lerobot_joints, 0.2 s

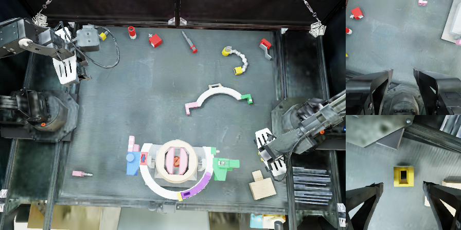R joints 36 -12 51 5 64 -165, -121 -333 57, 9 -25 -96, -94 -34 0, 59. L joints 18 -35 20 -1 86 1, 67 253 304, 8 -32 -95, -96 -28 1, 32. Camera -254 -10 1008, 27 1 -96, 4 -100 0
{"right_j1.pos": 36.2, "right_j2.pos": -11.7, "right_j3.pos": 51.4, "right_j4.pos": 4.6, "right_j5.pos": 63.5, "right_j6.pos": -164.9, "right_grip.pos": 99, "left_j1.pos": 18.3, "left_j2.pos": -35.1, "left_j3.pos": 19.6, "left_j4.pos": -1.4, "left_j5.pos": 86.2, "left_j6.pos": 1.5, "left_grip.pos": 54}

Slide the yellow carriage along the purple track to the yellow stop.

{"right_j1.pos": 36.6, "right_j2.pos": -10.6, "right_j3.pos": 52.4, "right_j4.pos": 4.9, "right_j5.pos": 61.4, "right_j6.pos": -164.8, "right_grip.pos": 99, "left_j1.pos": 18.3, "left_j2.pos": -35.1, "left_j3.pos": 19.6, "left_j4.pos": -1.4, "left_j5.pos": 86.2, "left_j6.pos": 1.5, "left_grip.pos": 55}
